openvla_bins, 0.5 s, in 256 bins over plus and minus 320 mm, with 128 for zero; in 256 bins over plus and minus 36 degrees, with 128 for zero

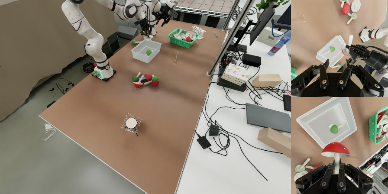R 41 -615 1173, 44 60 66, 81 -58 -2, 18. L 137 -713 1141, -47 50 73, -84 0 -54, 65. Camera 874, -2 -59 -80

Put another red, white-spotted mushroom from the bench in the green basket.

133 116 135 127 127 114 0 126 129 127 129 126 129 188
